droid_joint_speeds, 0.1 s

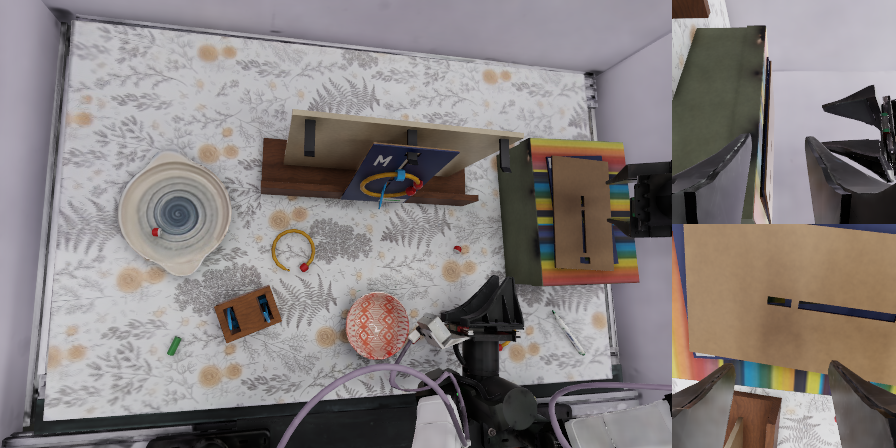R joints -2 119 125 -86 26 84, 425 -358 205, 16 -45 -88, -99 -7 -14, 57. L joints -75 133 74 58 -72 -91, 289 -175 132, 100 -5 0, 0 0 100, 34. Camera 315 218 702, 12 -19 -97, -1 -98 19

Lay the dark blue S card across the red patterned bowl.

[-0.03, 0.00, -0.06, -0.02, 0.06, 0.12, 0.37, 0.00, 0.00, 0.00, 0.00, 0.00, 0.00, 0.64]
